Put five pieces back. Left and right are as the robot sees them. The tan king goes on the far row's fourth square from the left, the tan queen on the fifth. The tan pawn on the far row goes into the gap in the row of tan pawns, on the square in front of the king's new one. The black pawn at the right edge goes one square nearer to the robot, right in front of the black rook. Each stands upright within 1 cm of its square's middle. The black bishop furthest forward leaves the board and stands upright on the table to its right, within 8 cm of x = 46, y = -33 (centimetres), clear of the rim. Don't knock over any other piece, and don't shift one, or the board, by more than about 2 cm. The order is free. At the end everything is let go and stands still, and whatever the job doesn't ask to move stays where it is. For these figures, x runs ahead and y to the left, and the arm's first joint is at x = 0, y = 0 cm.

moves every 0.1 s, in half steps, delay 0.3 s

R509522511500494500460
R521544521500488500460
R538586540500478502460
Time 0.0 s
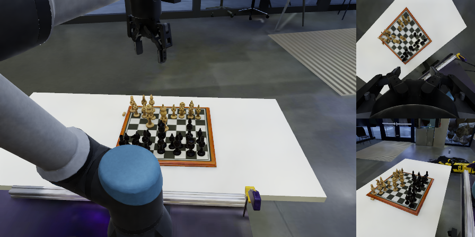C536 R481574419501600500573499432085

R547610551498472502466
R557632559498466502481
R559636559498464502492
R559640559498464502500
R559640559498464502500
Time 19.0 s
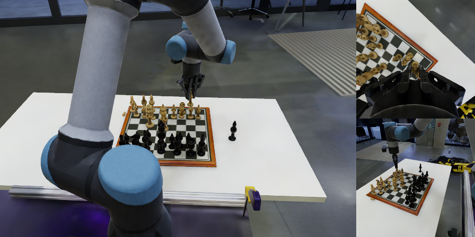C536 R512645489499600498581502559019

R383510478502460500490
R407536483502468500490
R450570493502484500490
R478588499502492500490
R500576502
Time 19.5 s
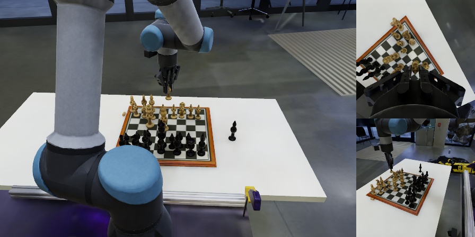C536 R487638485500600499560501580019

R500552500
R500520500
R500510500
hold
hold
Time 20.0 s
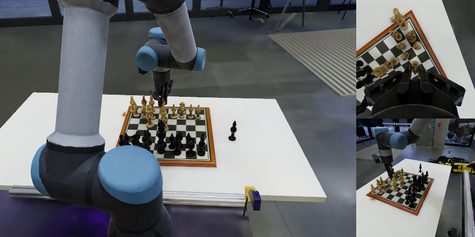C536 R483653484500600500555500583019

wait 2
R500508500
R500518500
R500522500
R502518500
R502512500
R500510500
R500506500
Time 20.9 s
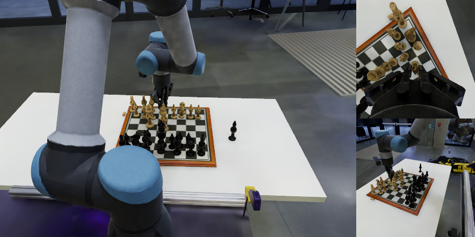C536 R483656484500600500555500583019

hold
R500502500500500500514
R500502500500500500510
R500502500500500500510
hold
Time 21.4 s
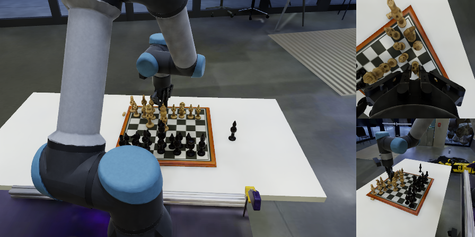C536 R483658484500600500555500583019

hold
hold
hold
R500478500
R500458498
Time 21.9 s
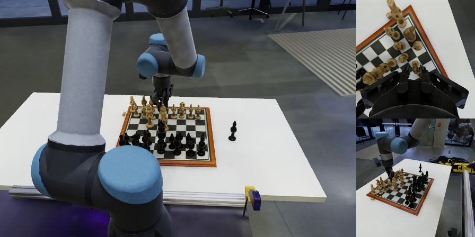C536 R483658484500600500555500583029

R493420490
R483396481
R464384456
R449392437
R442422429502500498508
R445446435502500498508
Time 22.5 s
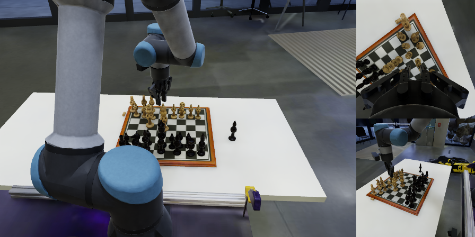C536 R481646481499600499555501583029

R464484458502500500508
R481502477
R494506496
hold
R500494502
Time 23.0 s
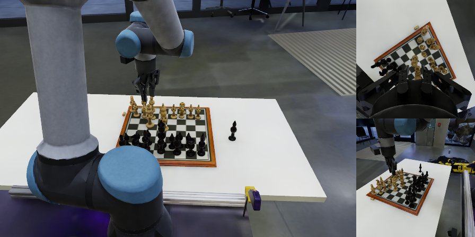C536 R470634468500600499555501583037

R500494502
R500494502
R500494502
R502496502
R502496502
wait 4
R500524500
R500550500
R500570500
R500570498
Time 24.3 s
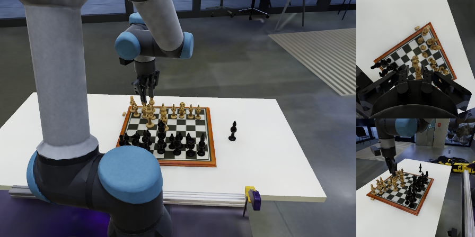C536 R470635467500600500555500583037

R498558496
R498546494
R498532492
R498528492
R498520492
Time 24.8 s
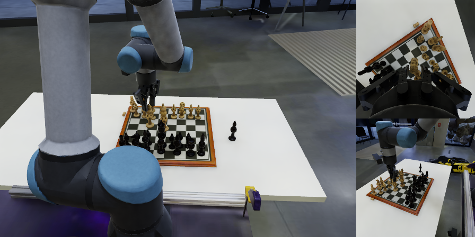C536 R470646468500600501555499583037

R498518492
R498514492
R498514492
R498514494
R498512494
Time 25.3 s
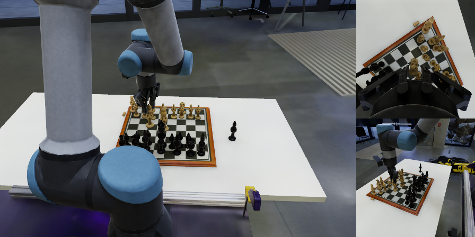C536 R470648468500600501555499583037

R500508496
R500504496
R500504498
hold
hold
hold
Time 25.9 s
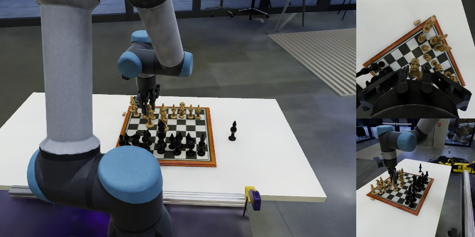C536 R470650467500600500555500583037

hold
R500498500500500500463
R500498500500500500463
R500496500500500500463
R500494502500500500476
R500472500500500500477
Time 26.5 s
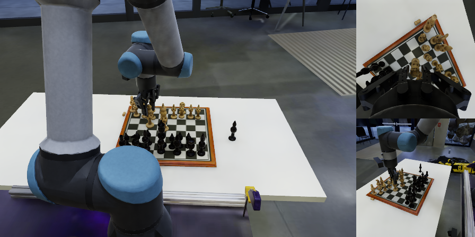C536 R470650467500600500555500583030

R500450502500500500477
R507410510
R515386521
R542378548
R562392569
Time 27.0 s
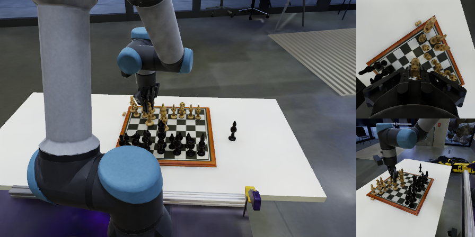C536 R470645467499600499555501583023

R583416592
R587434597
R583472592
R576498582
R547556551
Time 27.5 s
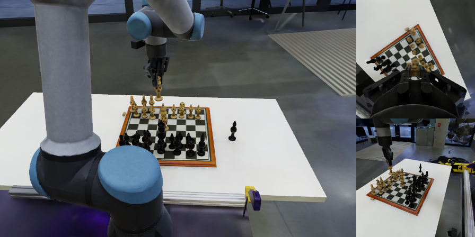C536 R481623480499600500555501583023

R525590527
R506614506
R502610502
R500584498
R500558496
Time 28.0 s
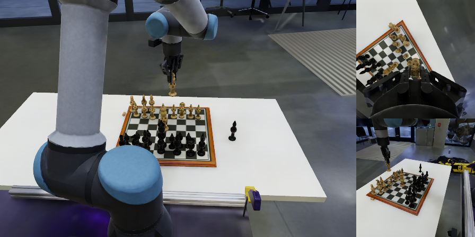C536 R493631494500600500555500583023

R500526498
R500512496
hold
hold
hold
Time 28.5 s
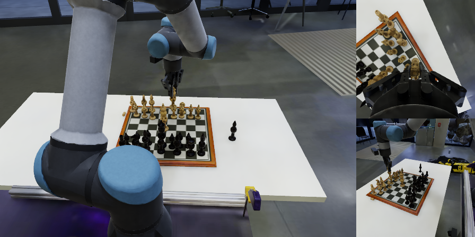C536 R494646494500600500555500583023

hold
R500510498
R500520498
R500522498
R500518498
R500514498
R500512500
R500508500
R500504500
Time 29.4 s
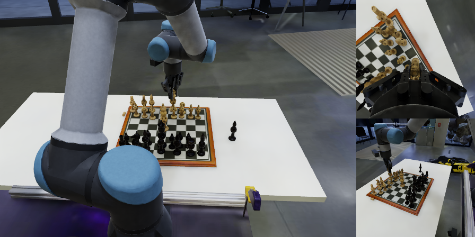C536 R494649494500600500555500583023

R500502500500500500515
R500504500500500500515
R500504500500500500515
R500502500500500500510
hold
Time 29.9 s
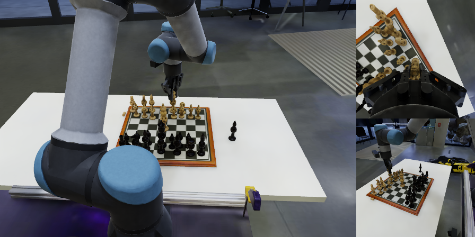C536 R494650494500600500555500583026

hold
R500478498
R500456500
R500418500
R502394502
R494400470
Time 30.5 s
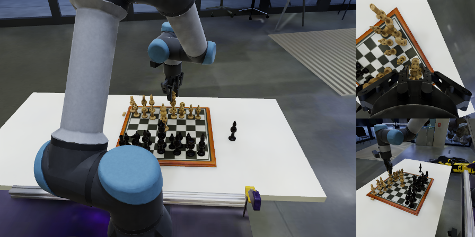C536 R493649493499600499555501583038

R485422439
R471456400
R468472384
R468486384
R473488396
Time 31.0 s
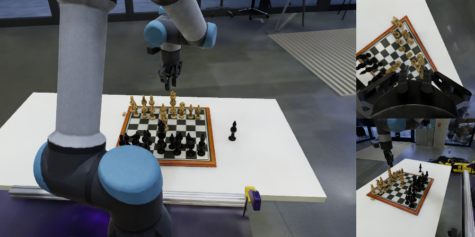C536 R491633486499600499555502583038

R482492431
R486492453
R495490484
R498488494
R502488502
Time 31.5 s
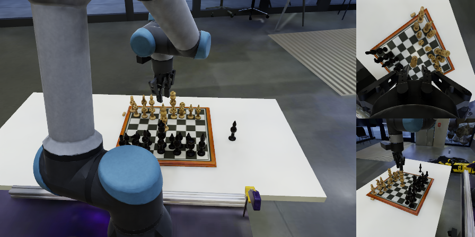C536 R485632463499600499555502583038

R502488502
R502492502
hold
hold
hold
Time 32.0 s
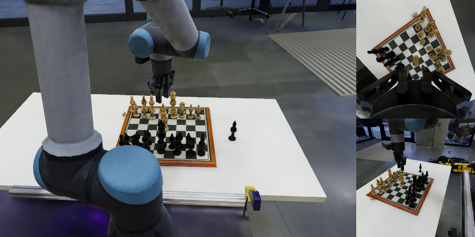C536 R485631461499600500555501583038

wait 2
R500528500
R502558500
R500582500
R500584498
R498568496
R498552494
R498534494
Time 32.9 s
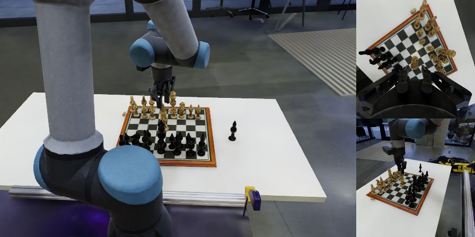C536 R485640462500600501555499583038

R496530494
R496520494
R496516494
R496512494
R496512494
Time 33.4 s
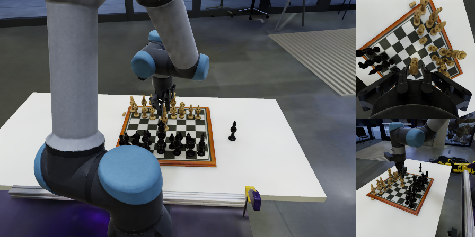C536 R485647462500600501555499583038

R496512494
R498508496
R498506498
hold
hold
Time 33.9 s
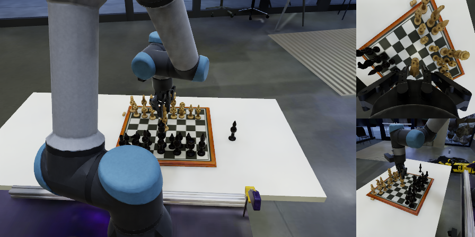C536 R485649461500600500555500583038

hold
hold
R500500500500500500462
R500498500500500500462
R500496500500500500463
R500496500500500500476
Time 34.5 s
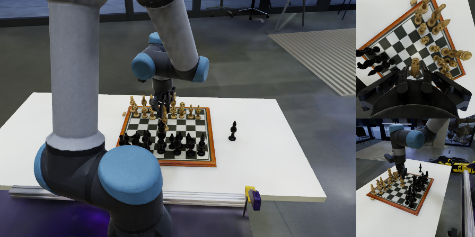C536 R485649461500600500555500583038

R500474508500500500476
R499452518500500500476
R498418546
R498400570
R497386596
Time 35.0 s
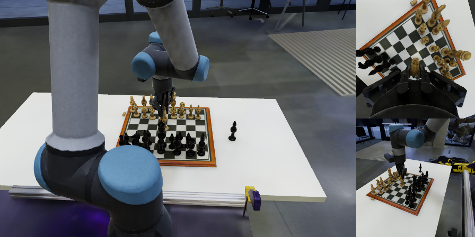C536 R485647462499600499555501583024

R497386602
R496392610
R496406610
R497460588
R499508562
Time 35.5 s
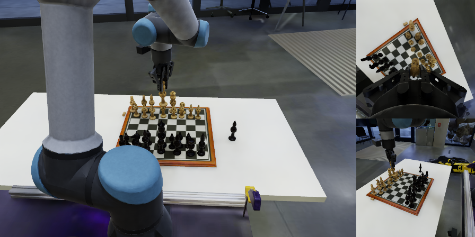C536 R484627479499600499555501583024

R499566528
R499588514
R500578504
R500552502
R500520502
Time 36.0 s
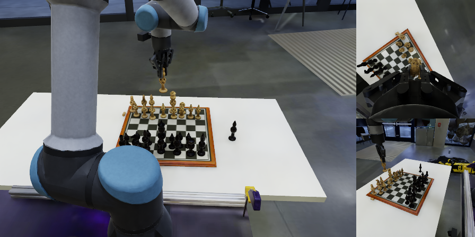C536 R483626494499600500555501583024

R500510500
hold
hold
R500524500
R502548500
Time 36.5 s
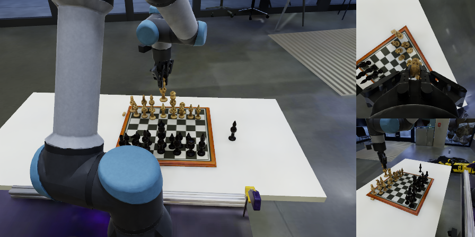C536 R483635494500600500555500583024

R502562500
R500556500
R500542498
R500530498
R502518498
R502514500
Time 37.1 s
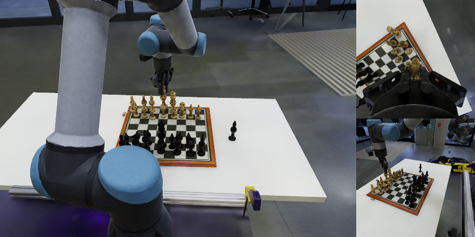C536 R483645494500600500555500583024

R502508500
R500504500
R502502500500500500514
R502502500500500500514
R502502500500500500514
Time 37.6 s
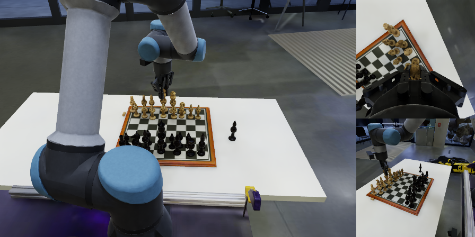C536 R483648494500600500555500583024

R502500500500500500509
hold
hold
R500478500
R500456500
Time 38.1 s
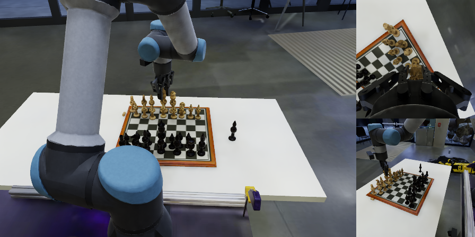C536 R483648494500600500555500583037

R500414500
R502384502
R502370504502500498540
R502378504502500498540
R502408504504502498540
R500432504504500500535
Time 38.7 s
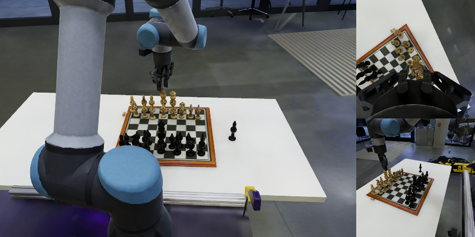C536 R483635493499600498555502583038

R500462504504500500523
R500474504502500500512
R502482504
R502484504
R500484504
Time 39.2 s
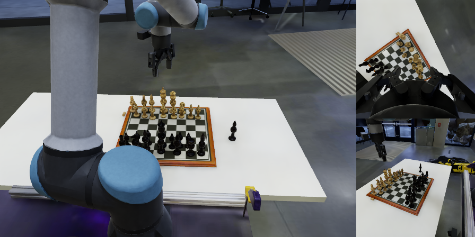C536 R483622494499600499555501583085

R500486502
R500490502
R500494502
R500496502
hold
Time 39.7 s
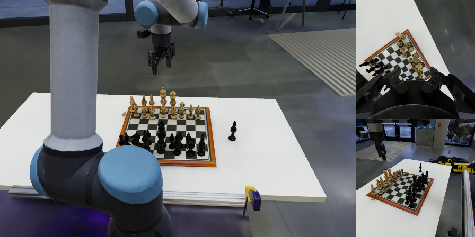C536 R484620494500600499556501583085

hold
hold
hold
hold
hold
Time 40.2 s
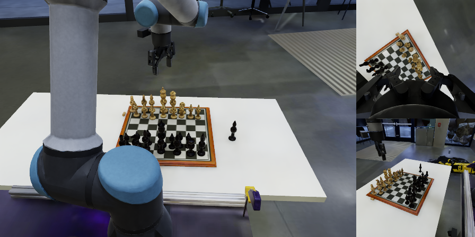C536 R484620494500600500556500583085

hold
hold
hold
hold
hold
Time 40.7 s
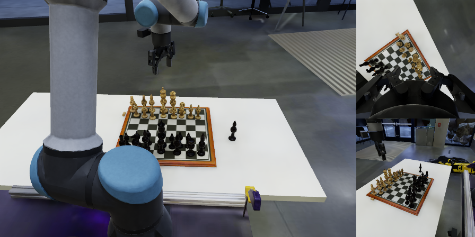C536 R484620494500600500556500583085

hold
hold
hold
hold
hold
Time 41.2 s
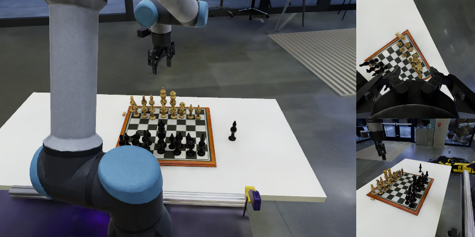C536 R484620494500600500556500583085

done
